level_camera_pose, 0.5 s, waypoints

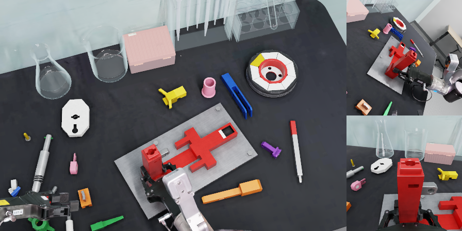R -42 1024 369, -50 27 83, 86 0 52, 30. L -202 927 268, 81 53 26, 58 -63 -52, 38. Camera 1089, 0 90 44, 100 0 0
R489756342450527583586500552030 L450732317581553526558437448038

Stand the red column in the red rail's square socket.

R489757342450527583586499552045 L449732317581553526558437448038
